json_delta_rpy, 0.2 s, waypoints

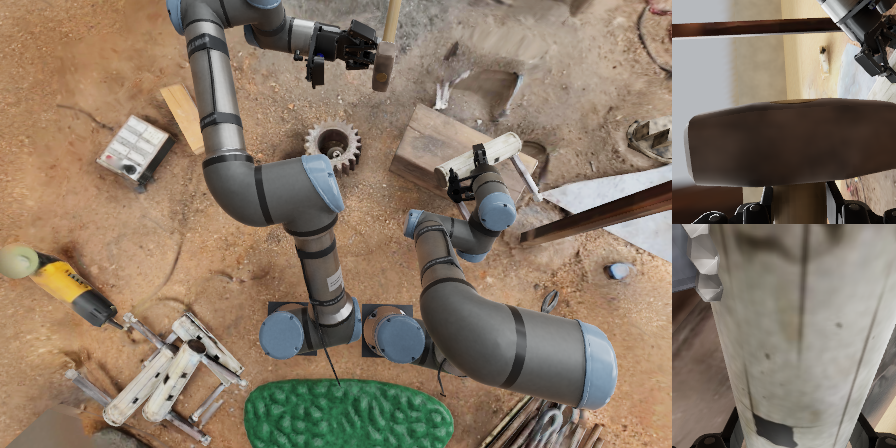R 508 -402 203, 72 -18 -67, 69 35 63, 71. L 650 -92 467, -16 -99 -5, 5 5 -100, 37. Camera 98 3 1133, 21 2 -98, 2 -100 -1

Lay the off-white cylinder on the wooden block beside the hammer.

{"right": {"position": {"x": -0.1, "y": -2.7, "z": -14.7}, "rotation": {"roll": 0.2, "pitch": -1.1, "yaw": -1.2}, "grip": 0.34}, "left": {"position": {"x": -0.9, "y": -0.4, "z": 1.3}, "rotation": {"roll": 0.0, "pitch": -0.5, "yaw": 0.1}, "grip": 0.00}}
